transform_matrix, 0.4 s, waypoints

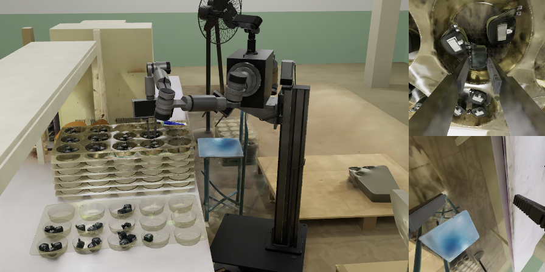R 394 -408 58, 55 -1 -84, 84 -2 55, 92. L 456 384 225, 0 0 -100, -86 -51 0, 24. Base. Head 59 43. Camera -277 2157 921, 25 -91 -34, -96 -27 0
right matrix: 0.026 0.838 0.546 0.394 1.000 -0.022 -0.014 -0.408 0.000 0.546 -0.838 0.058; gripper: 0.092
left matrix: 0.507 -0.862 -0.001 0.456 -0.862 -0.507 0.002 0.384 -0.002 0.000 -1.000 0.225; gripper: 0.024
base: 0.000 0.000 0.000
head: 1.036 0.752

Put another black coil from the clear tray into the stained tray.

right matrix: 0.027 0.837 0.546 0.394 1.000 -0.022 -0.014 -0.408 0.000 0.546 -0.838 0.058
left matrix: 0.508 -0.862 0.000 0.456 -0.862 -0.508 0.001 0.384 0.000 -0.001 -1.000 0.224; gripper: 0.039
